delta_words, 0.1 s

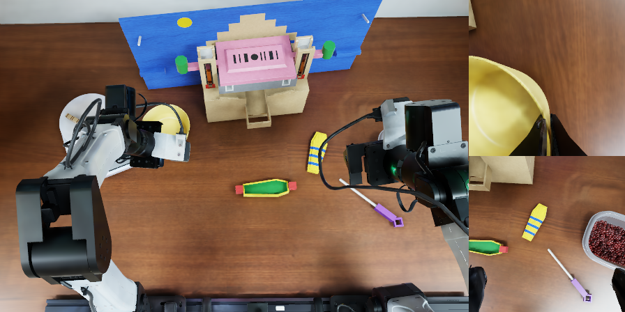R 244 653 247, -8 85 51, 99 -1 17, 94. L -175 854 332, 32 92 22, -6 25 -97, 5. Camera 895, -1 94 35, 100 1 0

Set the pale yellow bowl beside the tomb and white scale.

R left 2 down 2 ccw 1 close 1 L right 0 close 5
